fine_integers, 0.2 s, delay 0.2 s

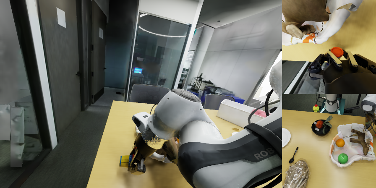R 379 469 54, 16 28 -95, -99 8 -15, 49. Camera 106 520 441, 93 -14 -33, -9 -98 16
37943,46897,5392,-19315,20594,1315,4889

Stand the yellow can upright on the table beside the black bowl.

37086,43214,9575,-19659,20442,710,924
